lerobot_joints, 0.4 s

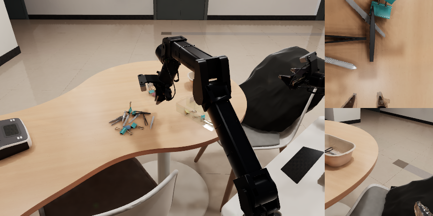R joints 7 2 0 -3 12 -2, 248 -315 132, 99 -9 -13, -8 -99 6, 88. L joints -21 146 145 -75 -16 -79, 525 166 68, 28 18 -94, 85 -50 16, 19. Camera -119 709 565, 63 -56 -53, -66 -75 0
{"right_j1.pos": 6.8, "right_j2.pos": 2.3, "right_j3.pos": 0.4, "right_j4.pos": -3.0, "right_j5.pos": 11.5, "right_j6.pos": -2.2, "right_grip.pos": 100, "left_j1.pos": -20.9, "left_j2.pos": 145.8, "left_j3.pos": 144.8, "left_j4.pos": -75.3, "left_j5.pos": -15.8, "left_j6.pos": -78.6, "left_grip.pos": 21}

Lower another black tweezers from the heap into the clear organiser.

{"right_j1.pos": 6.8, "right_j2.pos": 2.3, "right_j3.pos": 0.4, "right_j4.pos": -3.0, "right_j5.pos": 11.5, "right_j6.pos": -2.2, "right_grip.pos": 100, "left_j1.pos": -19.7, "left_j2.pos": 146.4, "left_j3.pos": 144.7, "left_j4.pos": -73.0, "left_j5.pos": -16.5, "left_j6.pos": -80.8, "left_grip.pos": 22}
